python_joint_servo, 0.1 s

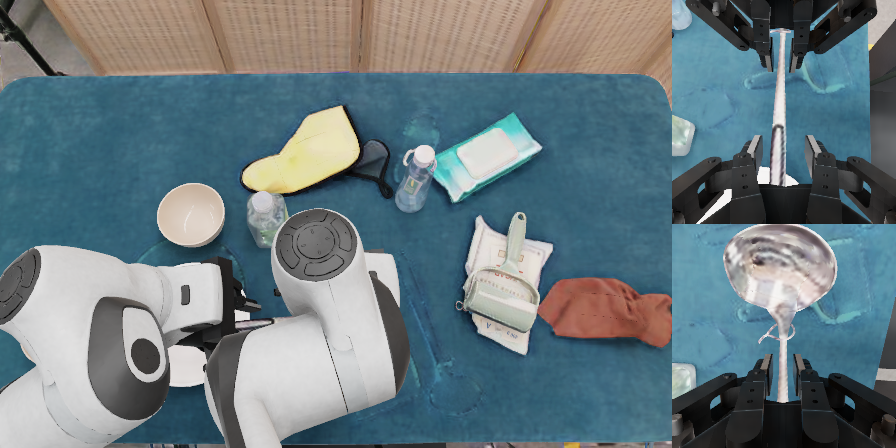R joints -36 -13 71 -149 21 143 58, 364 -19 148, 0 0 -100, -100 -7 0, 19. L joints -28 -18 11 -163 -47 148 62, 351 86 167, 4 -47 -88, -99 -11 1, 39. Camera 226 -34 874, 36 0 -93, -2 -100 0
right.servo_j([-0.631, -0.233, 1.238, -2.607, 0.369, 2.499, 1.013])
right.gripper.move(0.019)
left.servo_j([-0.484, -0.308, 0.189, -2.845, -0.820, 2.587, 1.080])
left.gripper.move(0.039)

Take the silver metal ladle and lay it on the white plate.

right.servo_j([-0.631, -0.233, 1.238, -2.607, 0.371, 2.499, 1.013])
right.gripper.move(0.000)
left.servo_j([-0.542, -0.221, 0.206, -2.816, -0.943, 2.628, 1.184])
